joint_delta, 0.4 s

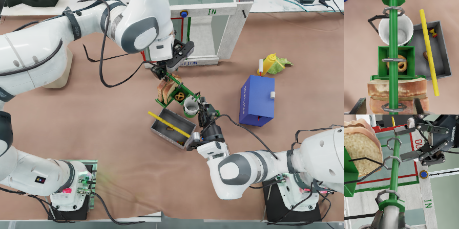R joints -53 1 143 -149 -100 97 68, 258 -73 309, 98 20 -5, 8 -17 98, 18. L joints -17 7 -33 -104 -7 113 84, 368 50 331, -11 -14 -98, -76 65 -1, 55. Camera -50 34 1037, 33 1 -94, -1 -100 -1

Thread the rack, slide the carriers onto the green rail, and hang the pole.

R499469497523535494506482 L518479516566492410502501
